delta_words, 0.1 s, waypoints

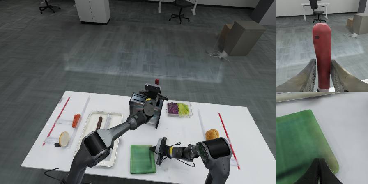R 114 862 291, -77 56 31, 36 -1 93, 0. L 126 569 547, 32 11 94, 95 -4 -31, 20. Camera 897, 3 75 66, 100 -3 0

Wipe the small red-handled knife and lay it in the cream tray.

R right 1 down 6 near 5 tipnear 1 ccw 1 tipright 2 L left 10 up 68 near 10 tipaway 2 cw 1 tipright 2 close 20
